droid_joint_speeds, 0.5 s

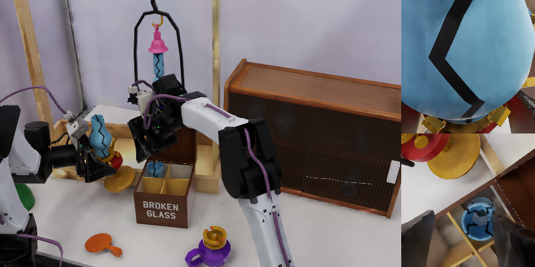R joints 47 124 114 -36 -17 -10, 345 137 170, 22 69 -69, 91 -39 -10, 56. L joints 17 86 21 51 66 15, 329 246 130, 64 -76 -10, -77 -64 -3, 74. Camera -545 -301 884, 79 26 -55, 31 -95 0

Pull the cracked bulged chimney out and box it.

[-0.08, 0.05, -0.05, 0.33, -0.60, -0.24, 0.35, 0.00, 0.42, -0.07, 0.58, 0.02, 0.00, 0.47]
